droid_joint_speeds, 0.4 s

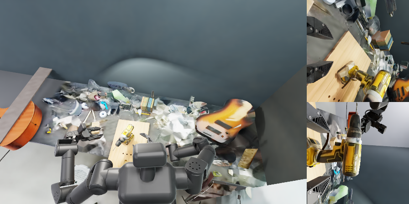R joints -57 -36 121 -100 -32 -38 -37, 333 102 160, 50 87 2, 86 -50 8, 98. L joints 18 42 29 -106 12 20 -78, 379 381 160, 43 -69 -58, -85 -53 1, 54. Camera -111 -6 1354, 55 -2 -83, 1 -100 3

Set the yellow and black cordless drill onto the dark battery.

[-0.01, -0.05, 0.02, -0.05, 0.03, -0.01, -0.01, 0.10, 0.00, 0.00, 0.00, 0.00, 0.00, 0.00, 0.00, 0.50]
